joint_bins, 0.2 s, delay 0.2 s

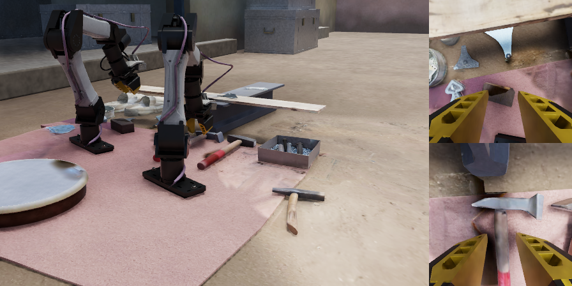R joints 43 110 74 -41 5 23, 302 28 41, 23 8 -97, 32 -95 0, 44. L joints 31 63 52 -55 10 21, 225 334 148, 42 5 -90, 14 -99 1, 44. Camera -660 -1143 454, 63 72 -29, 75 -66 0

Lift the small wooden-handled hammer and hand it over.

108 98 97 128 130 90 119 128 128 128 128 128 128 118
